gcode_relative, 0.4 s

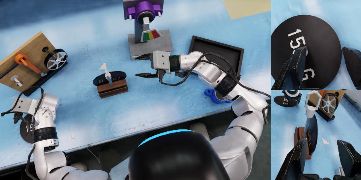R 314 -22 156, 24 92 -32, 95 -16 26, 43. L 264 375 16, 3 59 -81, 94 -30 -18, 50. Camera 80 40 720, 27 -6 -96, -23 -97 0

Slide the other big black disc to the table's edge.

T1 G91 G1 X-10.7 Y-19.7 Z27.3 A3.6 B-12.8 C-9.4 S44.3
T2 G91 G1 X-40.6 Y12.8 Z-0.1 A0.0 B0.0 C0.1 S50.0
